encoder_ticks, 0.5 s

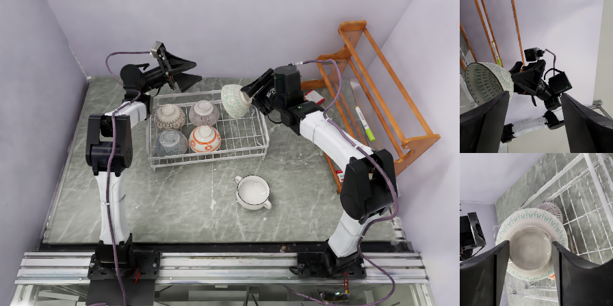R joints 24 102 82 -7 0 60, 476 -62 241, 82 35 -45, -16 -62 -77, 52. L joints -2 134 95 64 63 -109, 525 114 286, 36 -91 22, -14 18 97, 64. Camera -181 36 967, 52 -4 -85, -1 -100 4
2319,3204,2981,1965,2051,2727,52,2020,3571,3132,2779,2767,805,64

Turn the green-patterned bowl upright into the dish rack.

2267,3170,2797,2368,1929,3040,10,1958,3555,3106,2750,2711,857,64
